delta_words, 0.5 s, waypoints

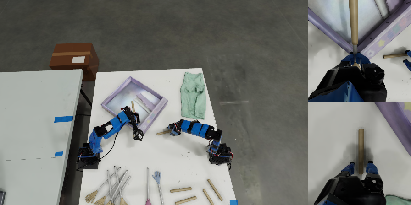R 106 880 288, -18 98 9, -25 -13 96, 32. L -82 814 307, 10 99 6, 98 -11 17, 8. Camera 911, 1 88 47, 100 -1 0

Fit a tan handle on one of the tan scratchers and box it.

R right 4 down 3 away 2 tipright 1 open 1 L left 48 down 7 away 75 tipnear 1 ccw 37 tipright 3 close 8
